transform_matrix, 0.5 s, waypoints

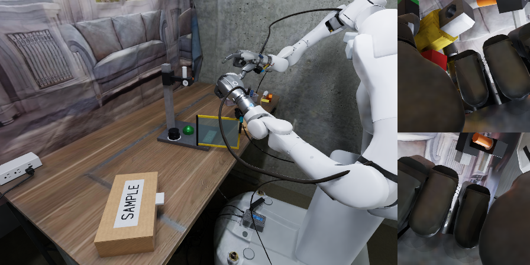R 461 -101 299, 46 64 -61, -67 -20 -72, 91, tips -57 -109 234, -57 -221 234, -13 -141 136, 7 -140 130, 21 -146 122. L 448 22 257, 76 -43 -49, 59 13 80, 28, tips -60 151 219, -60 189 219, -25 149 130, -6 151 126, 10 156 118. Camera 98 807 546, 44 -74 -51, -86 -51 0
right matrix: 0.581 -0.671 0.462 0.461 -0.739 -0.197 0.644 -0.101 -0.341 -0.715 -0.610 0.299; gripper: 0.091; thumb: -0.057 -0.109 0.234; index: -0.057 -0.221 0.234; middle: -0.013 -0.141 0.136; ring: 0.007 -0.140 0.130; little: 0.021 -0.146 0.122
left matrix: 0.275 0.588 0.761 0.448 0.895 0.133 -0.426 0.022 -0.352 0.798 -0.490 0.257; gripper: 0.028; thumb: -0.060 0.151 0.219; index: -0.060 0.189 0.219; middle: -0.025 0.149 0.130; ring: -0.006 0.151 0.126; little: 0.010 0.156 0.118

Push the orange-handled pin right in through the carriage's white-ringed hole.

right matrix: 0.412 -0.801 0.435 0.526 -0.839 -0.147 0.524 -0.115 -0.356 -0.581 -0.732 0.276; gripper: 0.094; thumb: -0.056 -0.110 0.234
left matrix: 0.316 0.509 0.801 0.462 0.947 -0.120 -0.297 0.038 -0.055 0.853 -0.520 0.249; gripper: 0.000
